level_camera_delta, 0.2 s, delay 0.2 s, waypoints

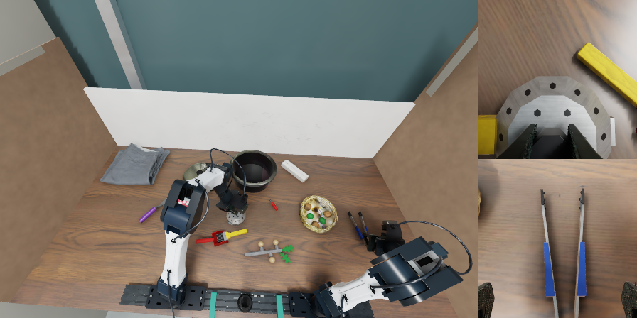R 581 798 302, 0 63 77, 100 0 0, 79. L 7 813 409, 44 86 -27, -54 2 -84, 20. Camera 882, 2 74 67, 100 -2 0

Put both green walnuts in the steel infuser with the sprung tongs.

R502510501504499500501 L497511497499501503488
